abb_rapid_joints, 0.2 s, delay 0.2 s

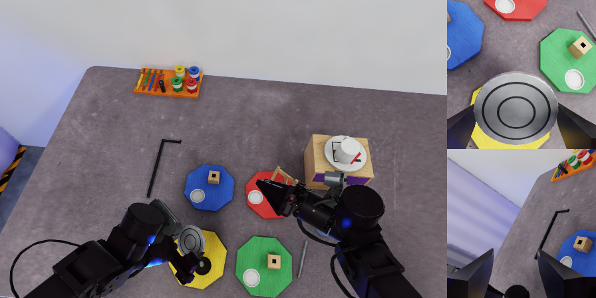R joints 18 91 58 20 -42 45, 398 -55 240, 48 86 -17, 45 -40 -80, 43. L joints -30 79 56 -32 15 3, 285 93 134, 36 -50 -79, -64 -74 18, 74. Camera 152 -4 782, 51 7 -86, 12 -99 -1
T_ROB_R: MoveAbsJ [18.3,90.6,57.9,20.5,-42.1,44.5], vmax, fine, tool0;
T_ROB_R: g_MoveTo 43.4;
T_ROB_L: MoveAbsJ [-29.6,79.2,56.1,-31.8,15.2,3.2], vmax, fine, tool0;
T_ROB_L: g_MoveTo 73.6;

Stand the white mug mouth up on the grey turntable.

T_ROB_R: MoveAbsJ [7.7,89.1,62.5,5.8,-30.8,18.6], vmax, fine, tool0;
T_ROB_R: g_MoveTo 46.7;
T_ROB_L: MoveAbsJ [-41.3,105.3,87.2,-69.2,1.2,5.2], vmax, fine, tool0;
T_ROB_L: g_MoveTo 62.9;
